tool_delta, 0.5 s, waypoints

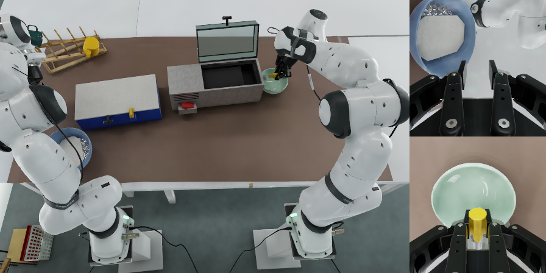R 329 1069 838, -21 98 -2, 12 1 -99, 22. L -591 931 565, 30 53 -79, 21 -85 -49, 32. Camera 1163, 0 90 44, 100 0 0

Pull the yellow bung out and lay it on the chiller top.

R512497510498501499478 L500500500
